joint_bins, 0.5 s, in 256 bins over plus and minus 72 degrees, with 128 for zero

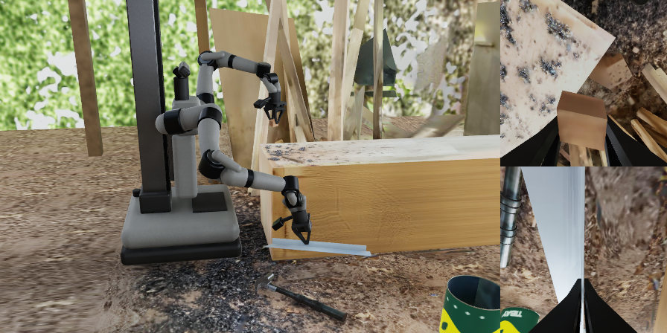R joints -11 66 -17 -98 -79 -50 -38, 426 -390 182, 25 -9 -96, 31 95 -1, 2. L joints 14 139 61 -123 46 -24 -77, 399 136 519, 0 -2 -100, -51 86 -2, 36. Camera 10 -1809 1018, 13 93 -34, 99 -14 0

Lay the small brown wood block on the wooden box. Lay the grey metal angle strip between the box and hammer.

133 93 125 145 100 135 125 0 148 161 150 148 135 142 136 0
